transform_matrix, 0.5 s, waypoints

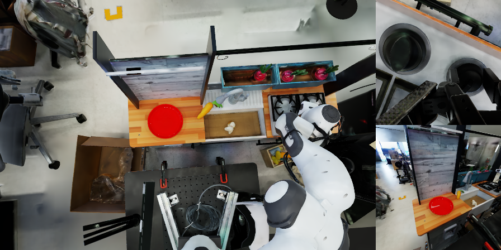R 509 -478 35, -1 -1 -100, -47 88 0, 31. Camera 385 40 1118, 14 -1 -99, -4 -100 0
matrix: -0.882 -0.471 -0.014 0.509 -0.471 0.882 -0.008 -0.478 0.017 0.000 -1.000 0.035; gripper: 0.031

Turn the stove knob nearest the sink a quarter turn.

matrix: -0.394 -0.919 0.000 0.512 -0.919 0.394 0.005 -0.475 -0.004 0.002 -1.000 0.032; gripper: 0.000
